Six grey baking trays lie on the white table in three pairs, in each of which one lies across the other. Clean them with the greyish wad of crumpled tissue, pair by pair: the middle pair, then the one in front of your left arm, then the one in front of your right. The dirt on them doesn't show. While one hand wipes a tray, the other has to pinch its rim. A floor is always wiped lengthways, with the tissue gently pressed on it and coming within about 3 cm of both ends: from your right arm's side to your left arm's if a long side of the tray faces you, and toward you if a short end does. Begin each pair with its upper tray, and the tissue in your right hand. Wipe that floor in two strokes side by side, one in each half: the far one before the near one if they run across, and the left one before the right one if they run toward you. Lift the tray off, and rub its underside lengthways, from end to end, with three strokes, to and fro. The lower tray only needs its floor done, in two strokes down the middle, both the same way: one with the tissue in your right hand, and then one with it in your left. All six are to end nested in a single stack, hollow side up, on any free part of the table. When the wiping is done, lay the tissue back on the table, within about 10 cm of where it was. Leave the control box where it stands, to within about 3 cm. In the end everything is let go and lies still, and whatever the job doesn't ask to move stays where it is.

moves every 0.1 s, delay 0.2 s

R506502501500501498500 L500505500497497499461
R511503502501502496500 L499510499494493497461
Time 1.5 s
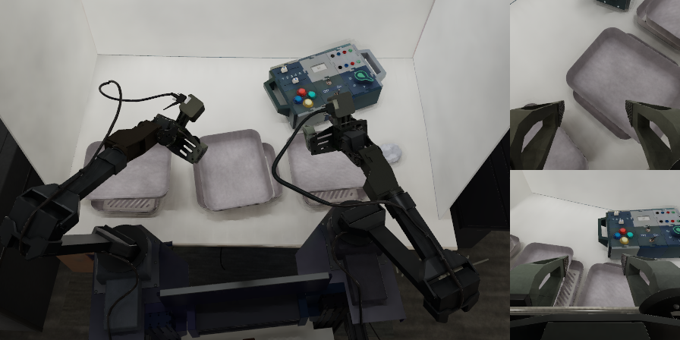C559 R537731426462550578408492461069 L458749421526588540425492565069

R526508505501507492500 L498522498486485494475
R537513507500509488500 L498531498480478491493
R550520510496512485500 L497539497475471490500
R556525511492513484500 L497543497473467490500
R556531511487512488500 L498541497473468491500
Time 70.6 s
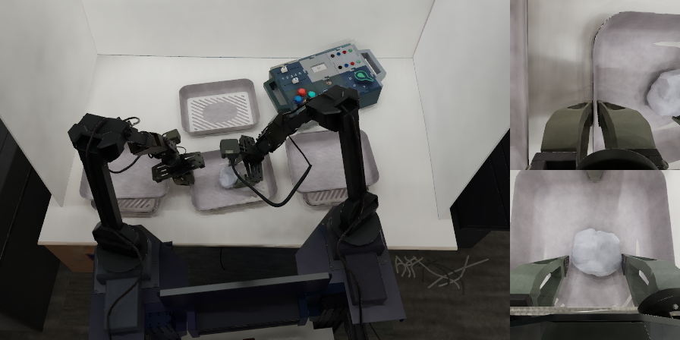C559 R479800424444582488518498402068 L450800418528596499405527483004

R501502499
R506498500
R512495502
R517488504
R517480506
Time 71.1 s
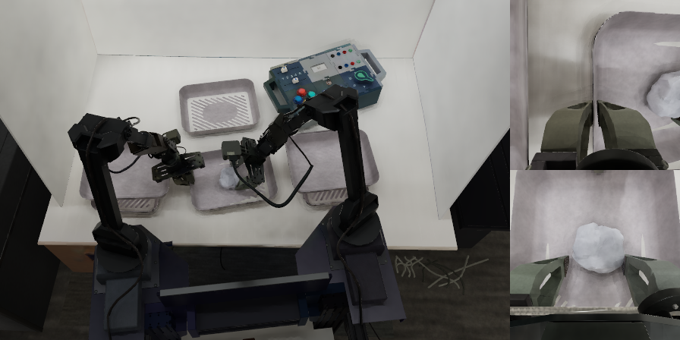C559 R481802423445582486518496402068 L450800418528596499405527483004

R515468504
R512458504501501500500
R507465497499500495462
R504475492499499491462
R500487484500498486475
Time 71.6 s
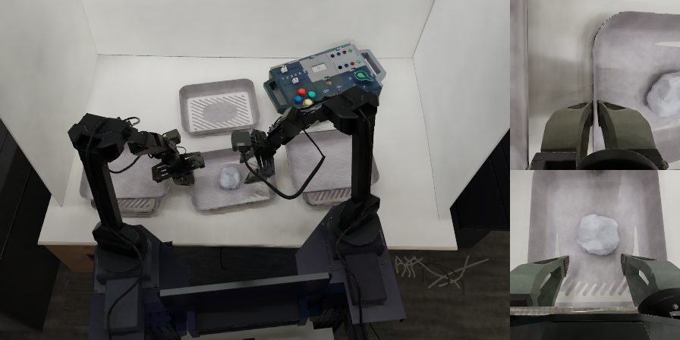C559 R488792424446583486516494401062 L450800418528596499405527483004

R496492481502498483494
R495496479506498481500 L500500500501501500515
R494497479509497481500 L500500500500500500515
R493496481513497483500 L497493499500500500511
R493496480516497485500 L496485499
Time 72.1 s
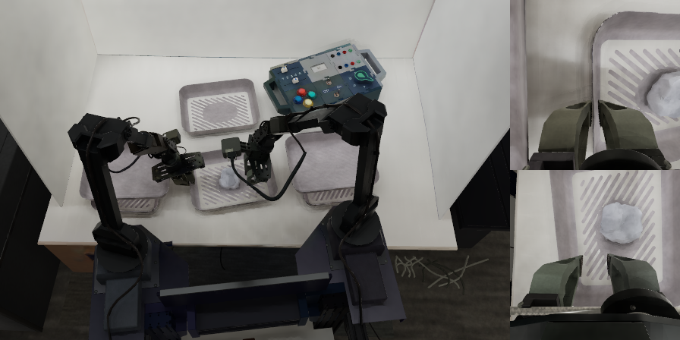C559 R491790415470594485510487401031 L450800418528596499405527484011

R492496481519496488500 L492473499
R493497480521496490500 L489465499
R495498480520495494500 L490468499502503499540
R495498482519494497500 L496475501503508498540
R494497486516494500500 L506487503506518496537
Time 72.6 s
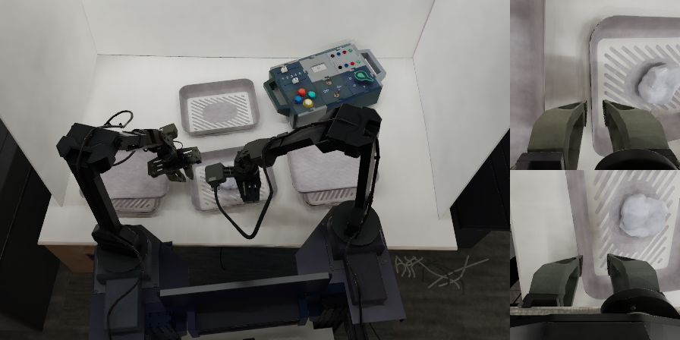C559 R491791406493600505509505401031 L449792418528596498405527485017

R494497488513494501500 L514495505509526495518
R495496492509496502500 L521500506513532493507
R495496495506497502500 L525504506515536492500
R496497497503498502500 L528505506517537493500
R495497498502499502500 L529505505518537493500
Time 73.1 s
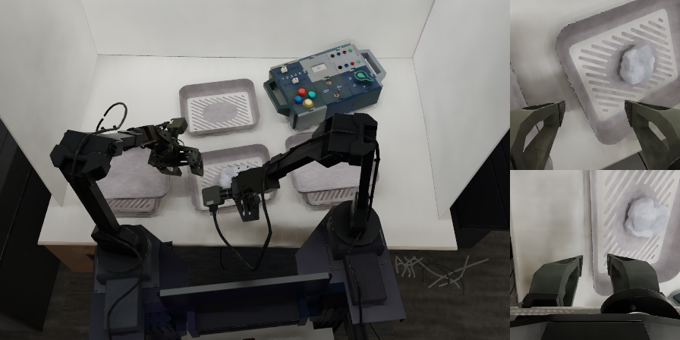C559 R491791400496596527515527405031 L452786418534594500410533528068

R495497499 L530504506519537494500
R495497499 L529504507520536494500
R495497499 L527504506520533495500
R495497499 L525504506519530496500
R495497499 L521504505516524497500
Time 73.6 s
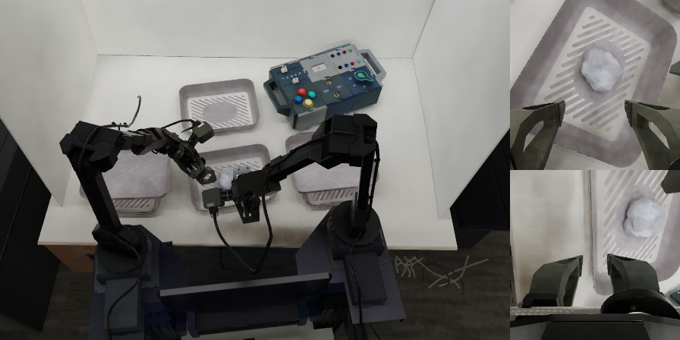C559 R491791400496596529515529406031 L464788420544590504449521584068

R496497499 L518503504513519498500
R498498500 L512502503509512498500
R498499500 L509502502506508499500
L504501502502503499500
L503501501
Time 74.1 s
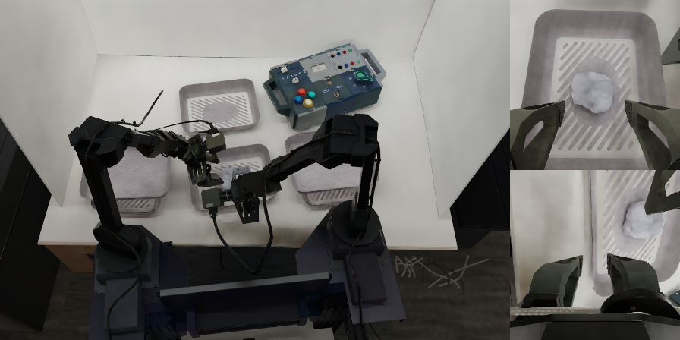C559 R490790399494595529516530406031 L472789422549587508482501598068

hold
L502501501
hold
hold
hold
hold
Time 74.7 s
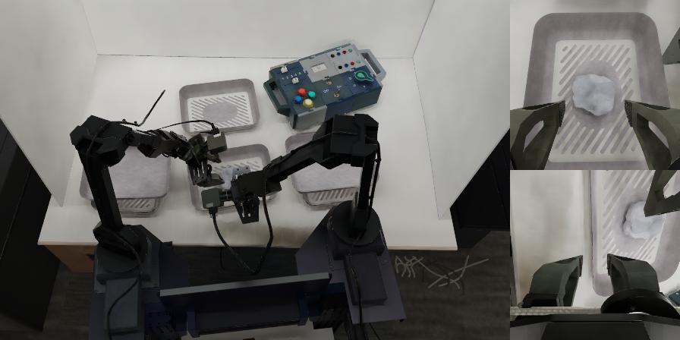C559 R490790399494595529516530406031 L472789422549587509484500599068

hold
hold
R499506502 L500506499
R498512504500499500500 L499512499
R498519506 L498520499
R501525508500499499500 L498526499
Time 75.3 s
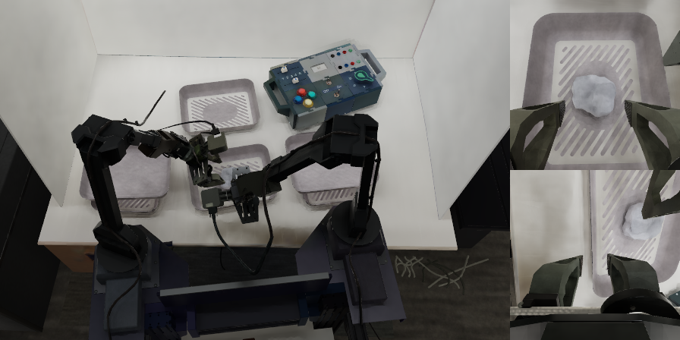C559 R489791399493595529516530406031 L473791422550586508484500599068

R502527509 L501527498
R503528509 L505525499498497501500
R504522507 L513517500
R504518505 L520509502
R504511503 L519504502
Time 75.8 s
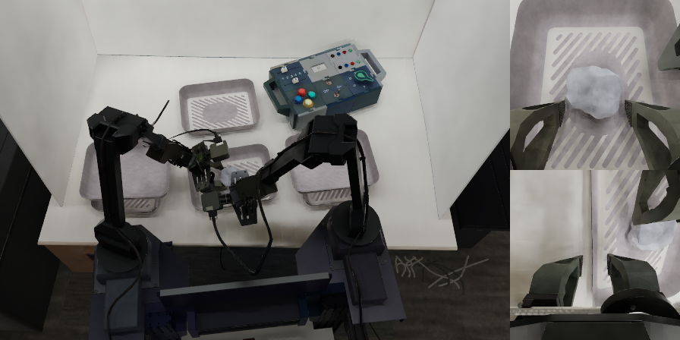C559 R488800402492595530517531406031 L474801422550586509483500599068

R504507503 L515502502
R504504502499500499469 L508500502
R503503502500501499469 L503500502
R504504502500501499483
R504504501
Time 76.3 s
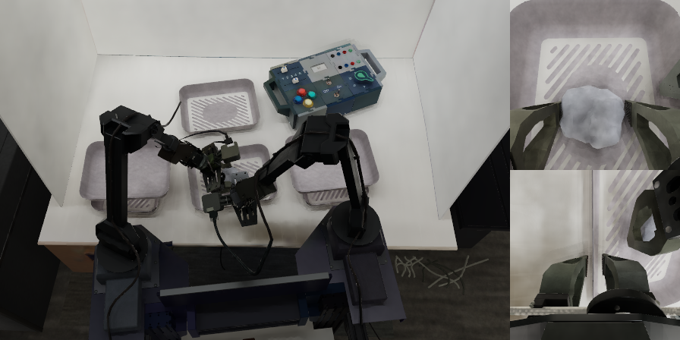C559 R488802403492595529517530406009 L481803423549587508484500599068

R504503501
R504503501
R505503501 L499499500500500500462
R504503500 L499500500500500500462
R505503501 L500499500500500500475
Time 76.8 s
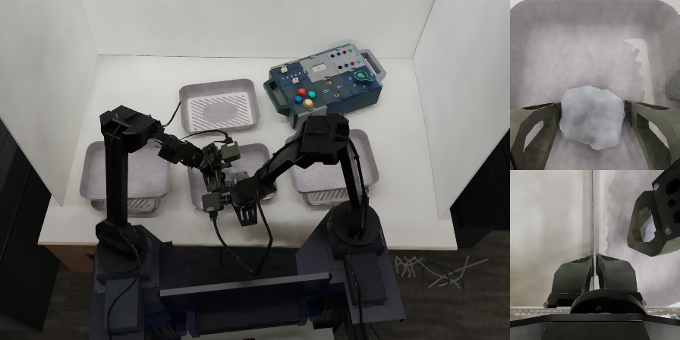C559 R488802403492595530517531406002 L481803423549587508483500599062

R504503500 L499499500500500500475
R503503501 L500499500501500499475
R504503501
R503503500
R504503501 L499501497
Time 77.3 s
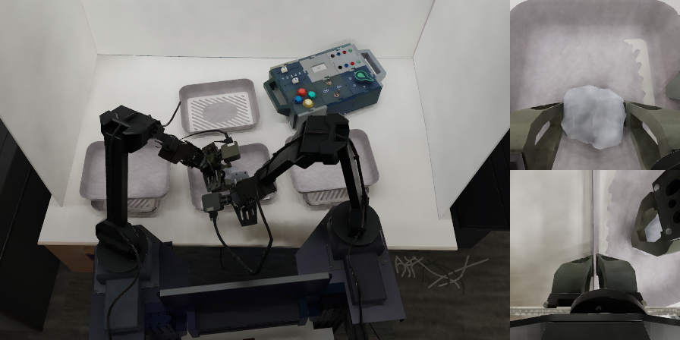C559 R488802403492595530517531406002 L481803423549586509483500599056

R505503500 L499501498
R504503501 L499500499
R504503500
R504503501
R504503500
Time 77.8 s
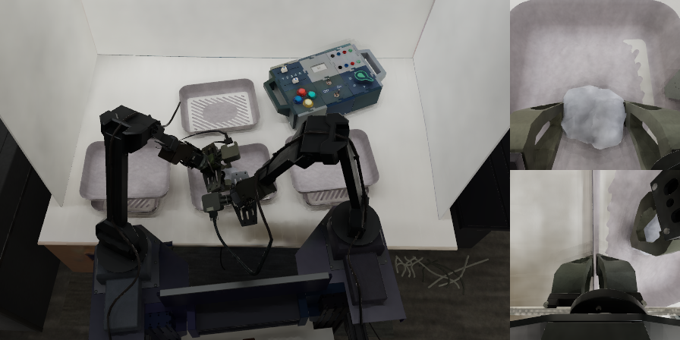C559 R488802403492595530517531406002 L481803423550586509483499599056

R505503500
R504503501
R504503501 L499493501
R504504501 L500487500
R504503501 L495474501500501499490
R504503501 L491466501500504499490
R504503500 L487470503500507499490
R503503500 L485478502500509499490
R504503500 L491486503500512499490
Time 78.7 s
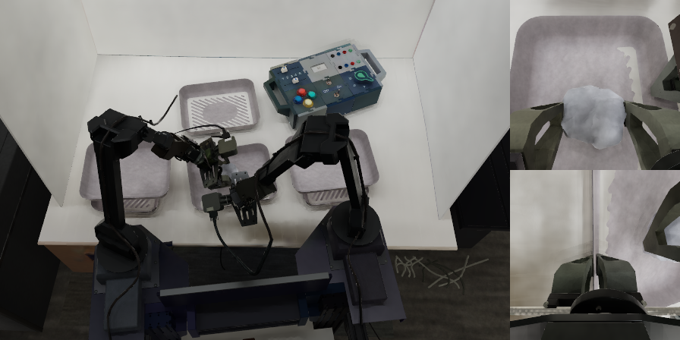C559 R488802403492595530517531406002 L479794422551586506486501599056

R505503500 L497489507500514499490
R504503500 L506494507500517499490
R504503500 L511499506500518500490
R504503501 L518504507500521500490
R504503500 L524506507500523501490
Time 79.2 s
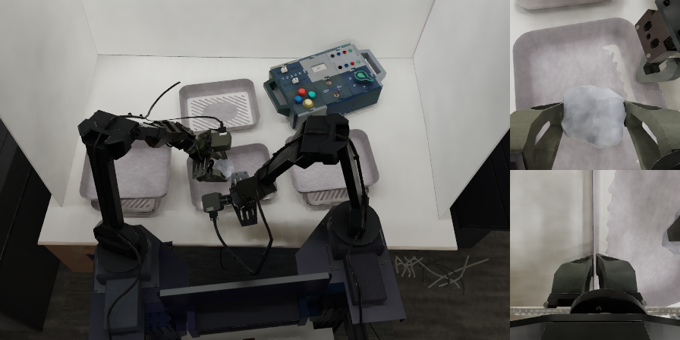C559 R488802403492595530517531406002 L477789422552585494508502600056

R504503500 L533508506501525501490
R504503501 L538509507502527501490
R504503500 L540512506503526501490
R504503501 L541513507504524501490
R504503500 L532515507503516501490
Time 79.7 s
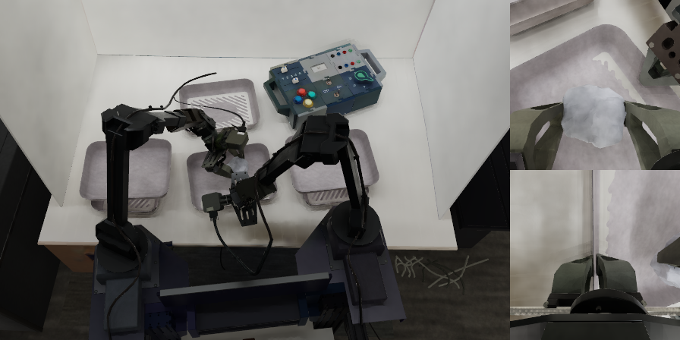C559 R488802403492595530517531406002 L487793425546586477542502591056

R504503501 L523518506502510501490
R504503501 L514515505502505500490
R503503500 L509514504502502499490
R504503500 L507507504
R504503501 L507502503
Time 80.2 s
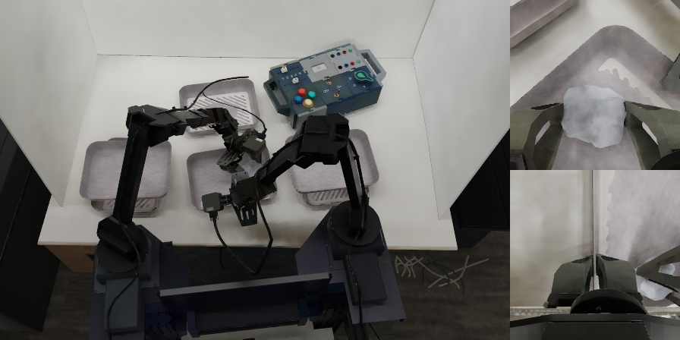C559 R488802403492595530517531406002 L496800426539587470559502581056

R504503501 L507499503
R504503500 L506499504
R504503501 L506499503
R504503501 L506499503
R504503500 L505499502
R504503501 L503499501
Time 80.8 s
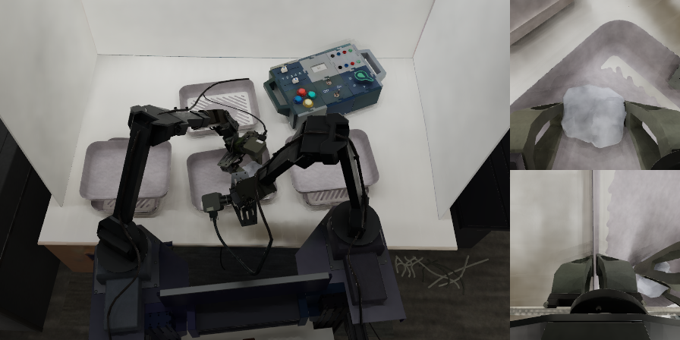C559 R488802403492595530517531406002 L497802427539587471559501581056

R504503500
R504503500
R504503500
R504503501
R504503500
R504503500
R504503500
R504503500 L500505499
R504503501 L500511499
R504503500 L500511500
R504503500 L500506500
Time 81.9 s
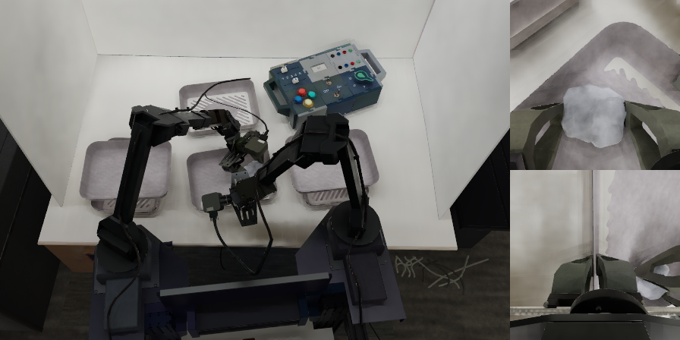C559 R488802403492595530517531406002 L498802427540587471559500581056

R504503501 L497505498500499501490
R504504500 L494504498500496501490
R504503500 L479504495499490500490
R504503500 L465503493499483500490
R504503500 L467502494499486500490
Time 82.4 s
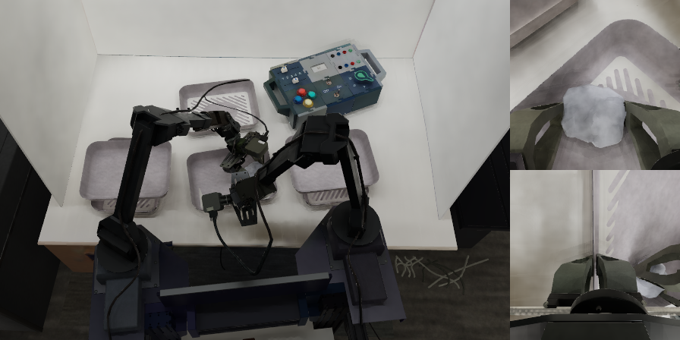C559 R488802403492595530517531406002 L499803427542587473556499583056

R504503500 L462503494499487501490
R504503501 L458504491498487501490
R504503500 L453503492499486500490
R503503500 L451503492499485500490
R504503500 L450504490498484501490
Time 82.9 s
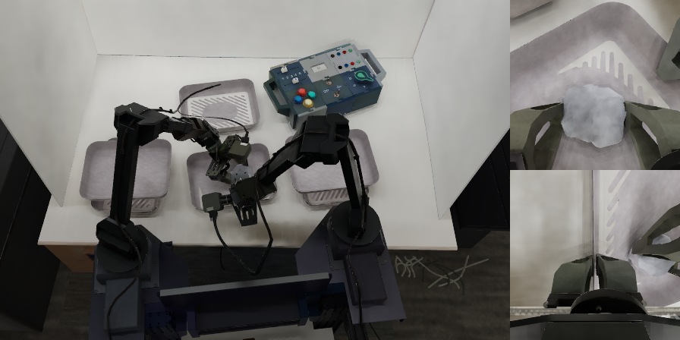C559 R488802403492595530517531406002 L488803425548586481541498591056

R504503501 L452504489498484501490
R504503500 L452504488498483500490
R504503500 L453504488498482500490
R504503500 L463504489498485500490
R504503500 L473504490497486500490
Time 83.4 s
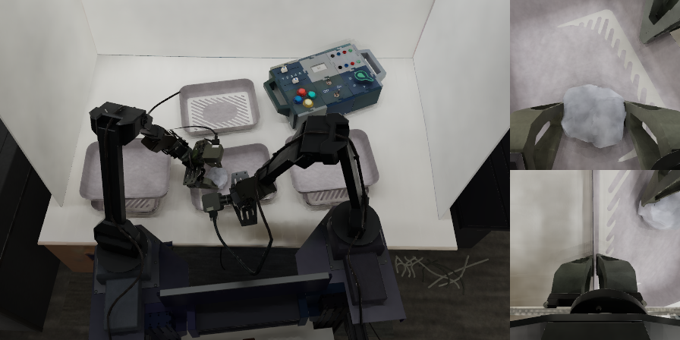C559 R488802403492595530517531406002 L468803423553585493517497599056

R505503500 L478504490498486500490
R506503500 L482504490498491501490
R506503500 L485504490497496502490
R507503502 L492495491498499502490
R507503501499502498499 L496486493
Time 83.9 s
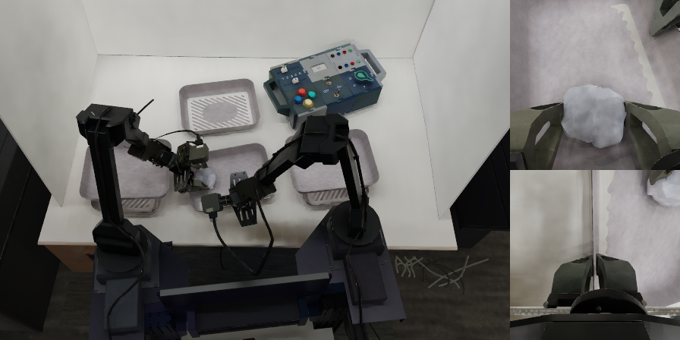C559 R487802403491595530519531407002 L462802422555583503498498600056

R506503501 L500479494
R506502501 L504476495
R506503501 L504485493
R507503501 L501496493
R506502501 L500503493
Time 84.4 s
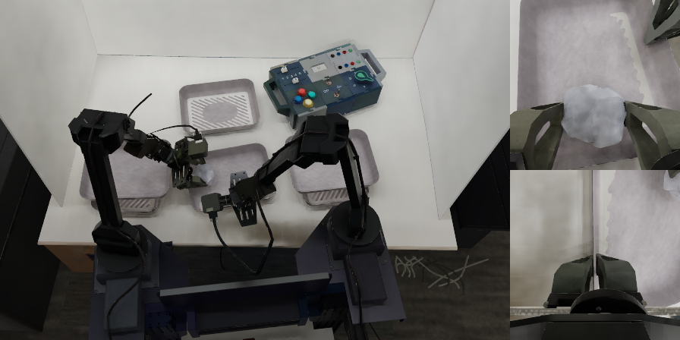C559 R487802403491595529519531407002 L461795422553585503496498600056

R506503501 L499504494
R506503501 L500500500500500500490
R506503501 L500500500
R506503501
R506503501
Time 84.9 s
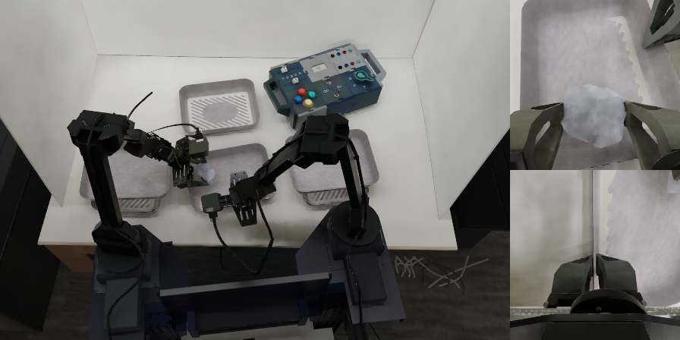C559 R487802403491595529519531407002 L462794422554584504497498600056

R506503501 L500501498
R506503501 L500501497
R506503501 L500501497
R506503501 L500501498
R506503501 L500501498
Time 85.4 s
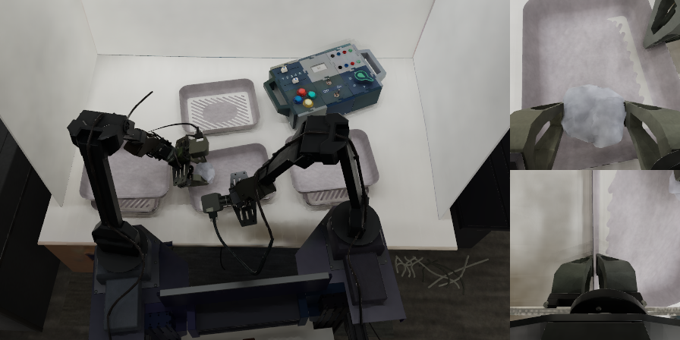C559 R487802403491595529519531407002 L461794422553585504497498600056

R506502501
R507503501
R506503501
R506503501
R506496501 L500492499
R506489501501502498499 L500484499
R504469502 L498460500502499499490
R502453501 L498442499503500499490
R504449511 L491437494506498500490
R506452521499501503499 L485440490509496500490
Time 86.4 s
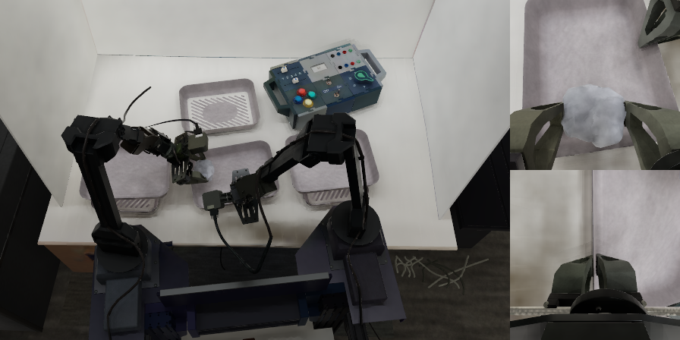C559 R490797403495595530518530406002 L462786421554584503496499600056

R510460539499502503499 L480452487508494500490
R512466551499503503499 L479463487505492501490
R509470556500503503499 L478480484499491502490
R505472556501503503499 L479491483495491503490
R497473557501501503499 L482501487493493503490
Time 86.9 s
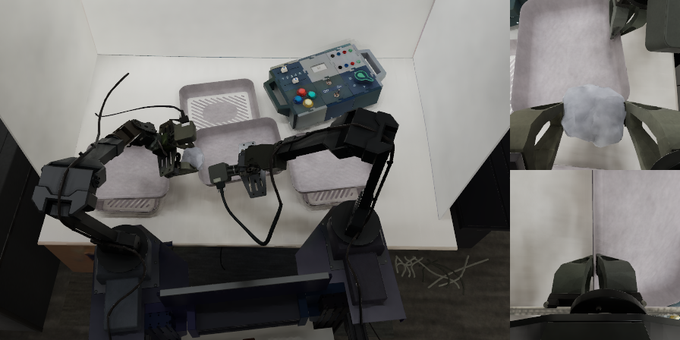C559 R495783414495596528519528406002 L457765417553584513490491599056

R493475557501501503499 L486505491493495502490
R486479557501501503499 L491505496495496501490
R483482557501502502499 L495503500497497500490
R475484556 L497502502
R470485556 L498502502
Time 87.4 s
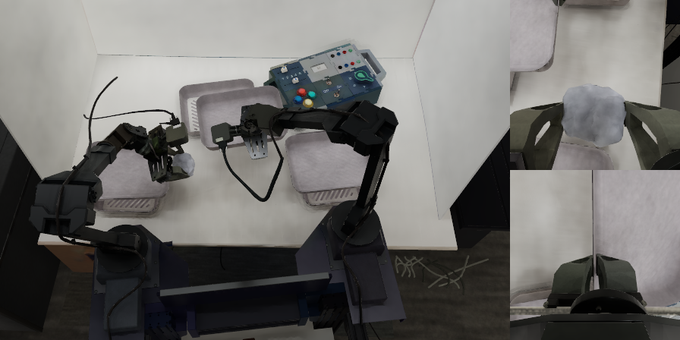C559 R495773440494596527516528405002 L451763411550586510482499598056

R465489553 L497501503
R461491552501500503499 L497501502
R463505543501501503499 L498501502
R466516535502501503499
R477523522
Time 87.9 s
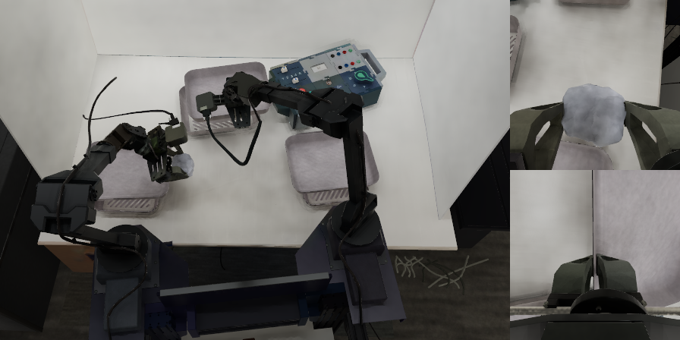C559 R483773463495596527514527405002 L450763411550586510481500598056

R484523514502499502499
R490514509502500503499
R492506506503500503499
R493497506503500503499
R495494504502500502499
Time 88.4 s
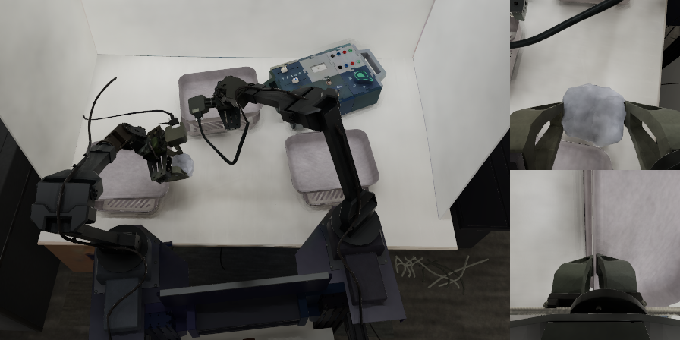C559 R477785469495596526514527405002 L450764411550586509481500598056

R496493503
R495492503
R496490504
R496489504502500503499
R495490504502500502499
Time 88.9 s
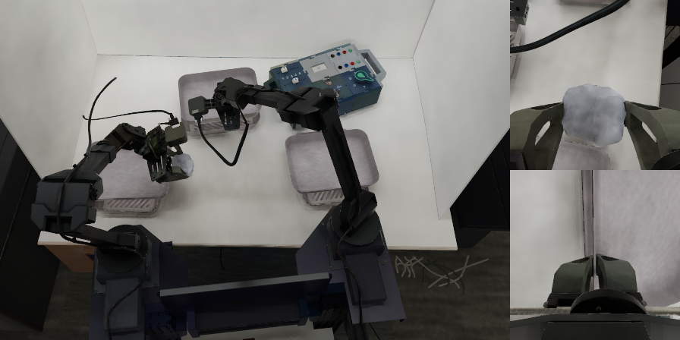C559 R476787469494596527514527405002 L450764411550586509481500598056

R496491503
R497491503
R498494501
R499494502
R499496501
R500496501
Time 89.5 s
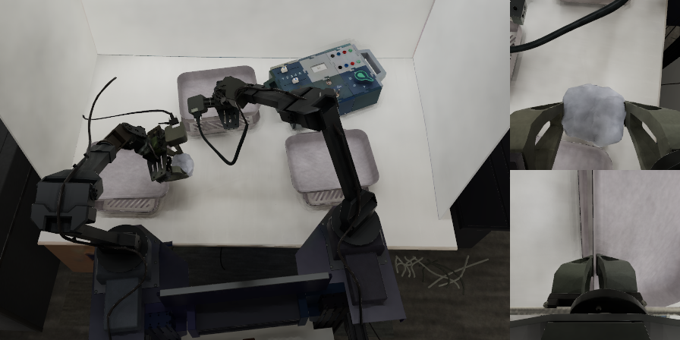C559 R475786470493596527514528405002 L450764411550586510481500598056

hold
hold
hold
hold
hold
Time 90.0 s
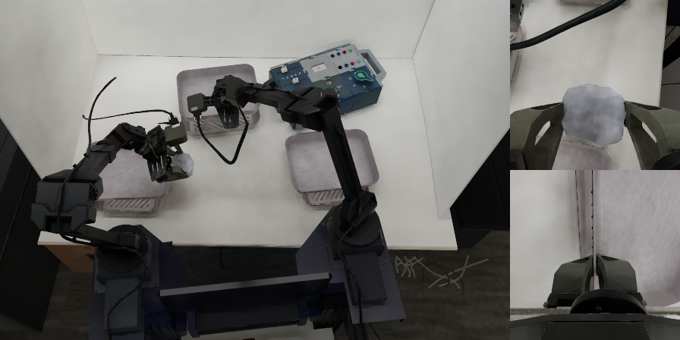C559 R475784470493596528513529405002 L450764411550586510481500598056

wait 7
R500511498499499500499 L506501510502499498490
R500519497497500499499 L511501520504498496490
R501526497497500498499 L519507529505497494490
R500532497497499498499 L525511534506496493490
R500530499 L530518529504496494490
R501528498 L532524522503497495490
R503523498 L535532508501499498490
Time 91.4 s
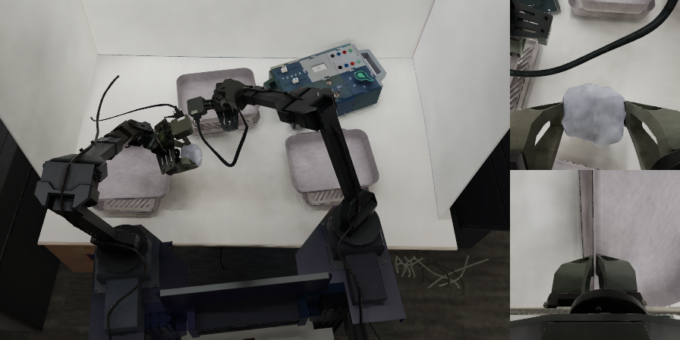C559 R474789470492596527514528405002 L457767421555582517475496597056

R503517497 L536538499499499500490
R504514497498500498514 L536546485496501504490
R503513497498500498514 L534550476494503506490
R504505496498500498510 L528548471494505507490
R504494496 L522542471495505507490
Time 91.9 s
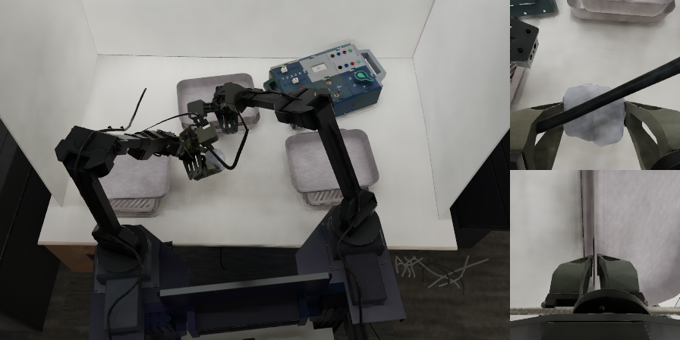C559 R474792470492596527514528405009 L472782424555581518474496597056

R503488497 L512532479497503505490
R502483498 L506525486498503503490
R500489499500500500485 L502519492
R499497499500499500485 L500516495
R499507499 L500513497
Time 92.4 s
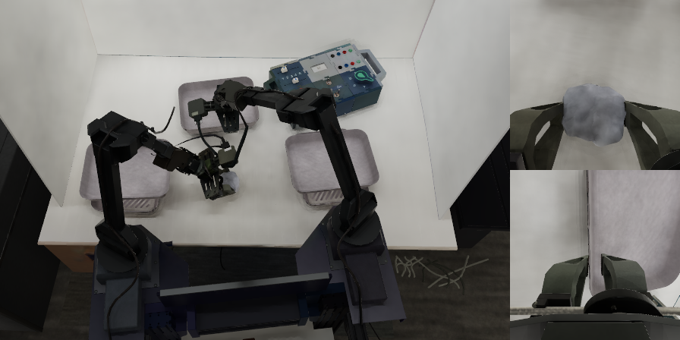C559 R475789469494596526513526404010 L480798416550586511480499598056

R500515499 L500512496
R500520498 L501507497
R503526496 L501501498
R503522496 L502499497500501500514
R502516495 L501499497500501500514
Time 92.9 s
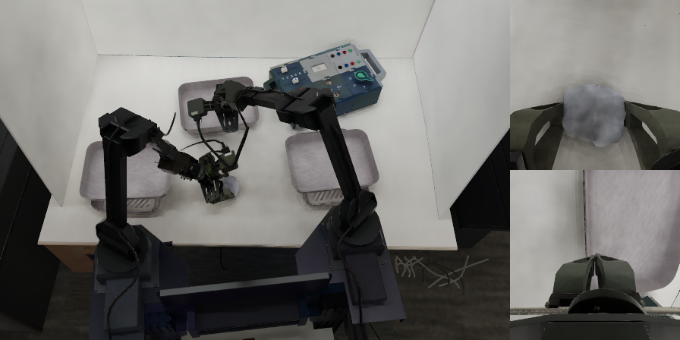C559 R474790470492596527514528405000 L480803416549586511479500598056

R504512496 L501499497501502500511
R503511497 L501499497
R504512496 L500499496
R503511496 L500499497
R502508497 L499499497
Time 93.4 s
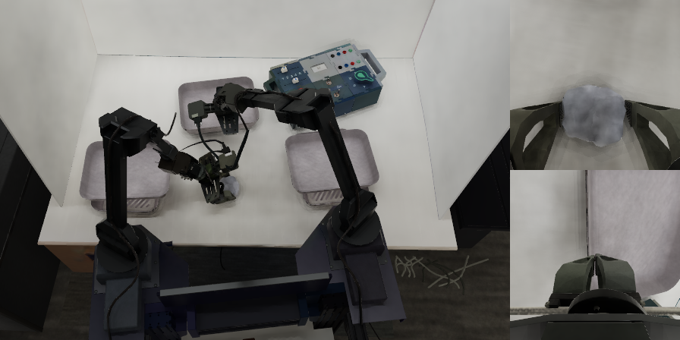C559 R474793470492596527514528405000 L480803416549586511479499598068

R503497497499500499520 L500499498
R502484497499500499520 L500499498
R510472490495500501540 L493496498
R514459487494499504540 L487492497
R525464475490499511539 L482485498
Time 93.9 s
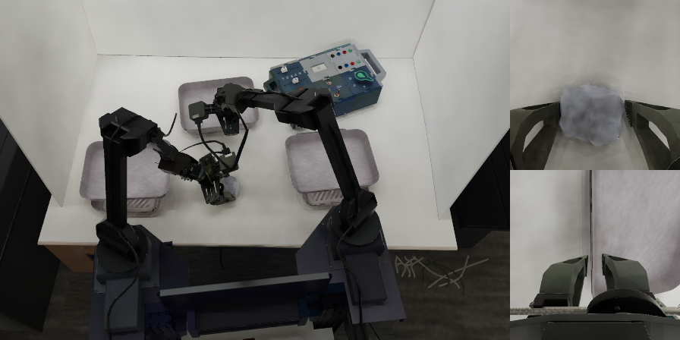C559 R476792468494597525514525404024 L480803415549586510481499598068

R537477465485500516521 L478481499499498500500
R536488456484501519508 L481470502
R530494452485502521500 L484463502
R518499448488502521500 L475461522502498498461
R509504444489501520500 L464465540502496497461
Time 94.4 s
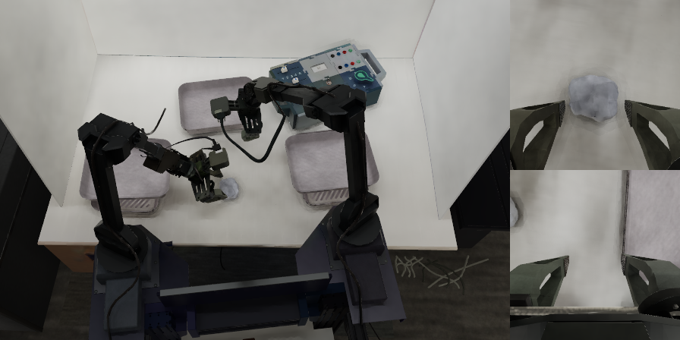C559 R489783454476597505514508401068 L474794413550586510480501598068

R499509445491501518500 L449466562502497498474
R492512447493500515500 L441466574502500499493
R483515449495498512500 L434470574500506504500
R477518448496495509500 L430475570497511509500
R478515459497494506500 L429481560493515516500
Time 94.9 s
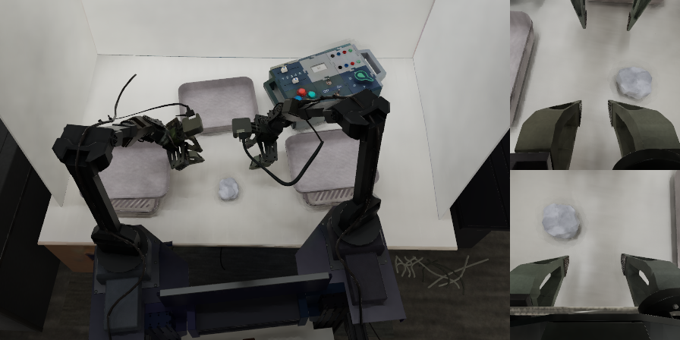C559 R491787431451587491514498401068 L456778433552584511481499598029

R484513470497495503500 L428485554491517521500
R493509483497498501500 L429491542487515526500
R498506490 L429495533484513530500
R500504494 L434509522482509530500
R500504495 L440522514482506529500
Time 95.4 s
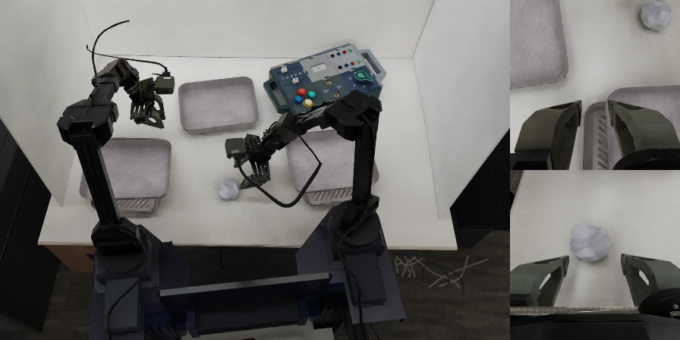C559 R484790418445582487520498402068 L426771454527595487504513599029

R500503496 L454536509489502520500
R500503495 L467544506494501511500
R500502496 L479537506500500505500
R500502496 L485527506
R499501497 L490513505
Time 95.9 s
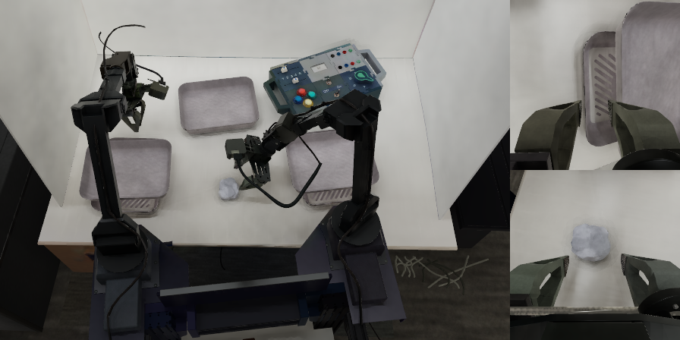C559 R484791418445582486520497402068 L406785457495593464505536593029

R500501499 L493506503
L495501502
L495501502
L495500502
L495501502
L495500501
L497500501
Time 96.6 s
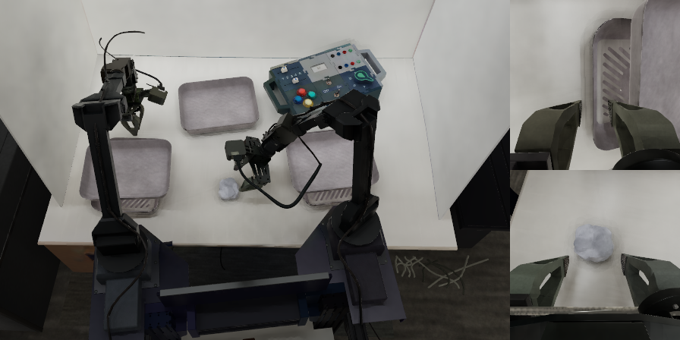C559 R484791417445582485521496402068 L404789458494594466504535594029

L499499502
hold
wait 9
R499506499 L501507499
R499512499 L501514498
R498521498 L500520496
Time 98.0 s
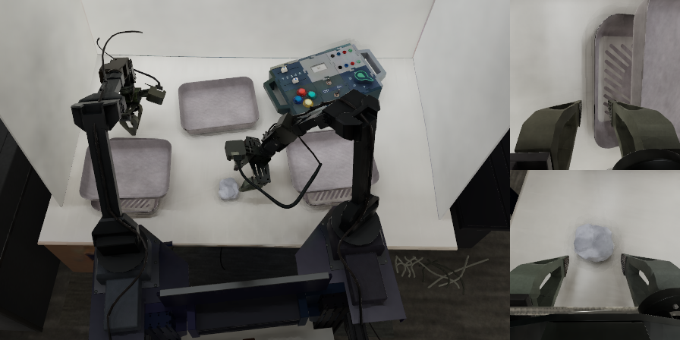C559 R484792417445582485521496402068 L403790458494594466503534594029

R497526497 L501523492
R492523495 L500523490
R487520492 L500524489
R480511492 L500520490
R476505495 L500516490
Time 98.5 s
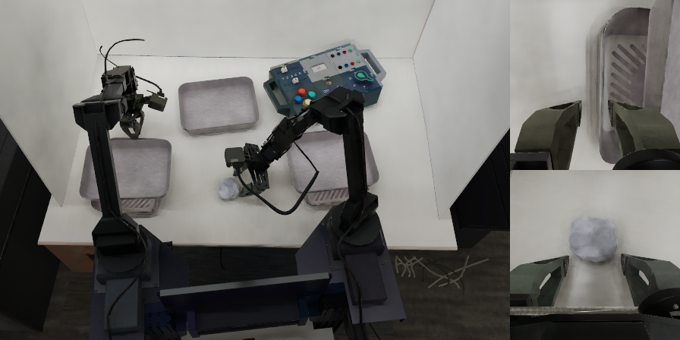C559 R483801416446583485521496402068 L403798458494594467504533594029

R479501497 L500511491
R481500497 L500506494
R488499500 L500503495498499500471
R493498499 L499502495498499500471
R496498500 L500502495498500500485
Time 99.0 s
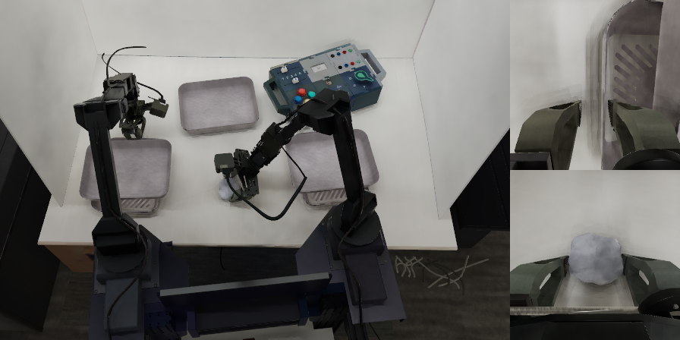C559 R476804414446583485521496402068 L403802456494594467504533594023

R497498499 L500503497
R496498500 L500502497
R496498500 L500502497
R496498500501500501462 L500502498
R498499500501500501462 L500502497
